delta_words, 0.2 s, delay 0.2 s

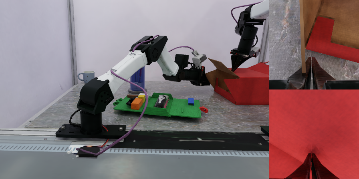R 471 161 950, -8 98 18, 61 20 -77, 0. L 386 246 1034, 95 10 31, 32 -4 -95, 0. Camera 300, 0 26 96, 100 0 0

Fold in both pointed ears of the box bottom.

R right 21 down 11 away 3 cw 1 tipright 5 L right 25 up 34 near 18 tipaway 3 cw 3 tipright 3
